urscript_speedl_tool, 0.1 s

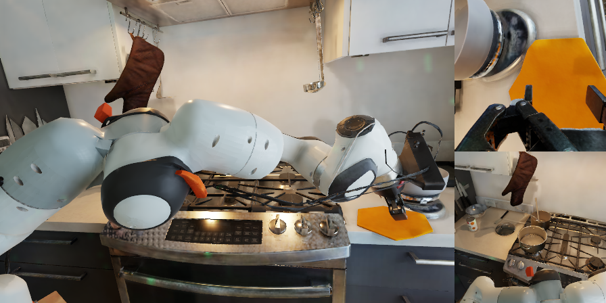R 441 346 599, 57 74 36, -23 56 -80, 61. Camera 429, -2 26 97, 100 8 0

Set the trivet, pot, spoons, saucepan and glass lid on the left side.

speedl(in_tool([-0.013, 0.170, -0.012, 0.28, -0.22, 0.73]), a=5)
rq_move(94)
